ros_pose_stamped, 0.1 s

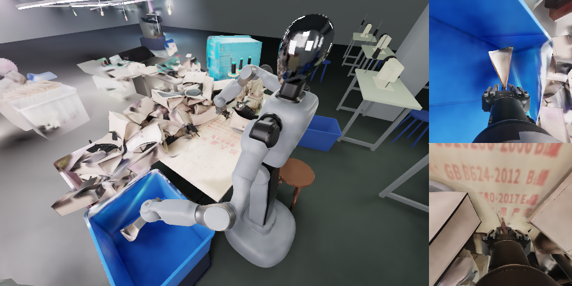R 582 -432 12, 6 -52 -85, 99 11 0, 22. L 437 642 -72, 54 3 -84, 84 9 54, 35. Camera -168 753 928, 45 -59 -67, -79 -61 1
right_pose: {position: {x: 0.5819, y: -0.4318, z: 0.0124}, orientation: {x: 0.641, y: 0.717, z: -0.182, w: 0.205}}
right_gripper: {position: 0.0219}
left_pose: {position: {x: 0.4375, y: 0.6421, z: -0.0721}, orientation: {x: 0.644, y: 0.712, z: 0.200, w: 0.198}}
left_gripper: {position: 0.0355}

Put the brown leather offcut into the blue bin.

right_pose: {position: {x: 0.5814, y: -0.4294, z: 0.0180}, orientation: {x: 0.642, y: 0.716, z: -0.182, w: 0.205}}
right_gripper: {position: 0.0000}
left_pose: {position: {x: 0.4417, y: 0.6342, z: -0.0772}, orientation: {x: 0.643, y: 0.713, z: 0.207, w: 0.186}}
left_gripper: {position: 0.0028}
